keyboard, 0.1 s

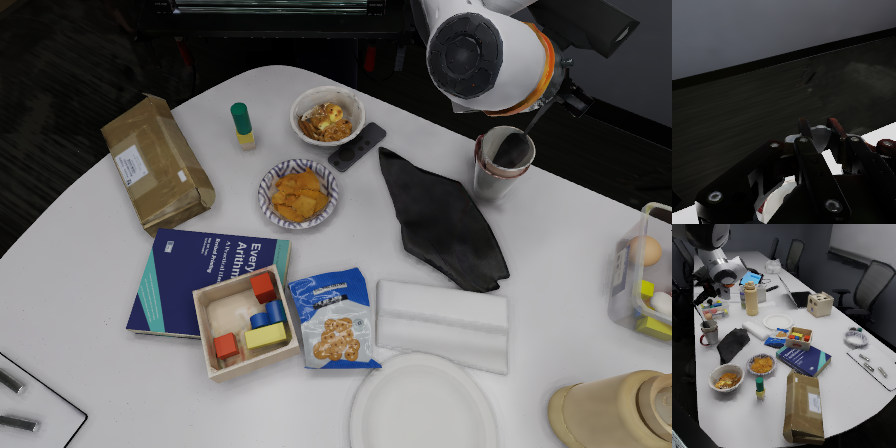R 331 478 473, 64 59 49, 61 0 -79, 20. Camera 732, -1 89 45, 100 1 0

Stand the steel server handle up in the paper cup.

> d1 f1 x14
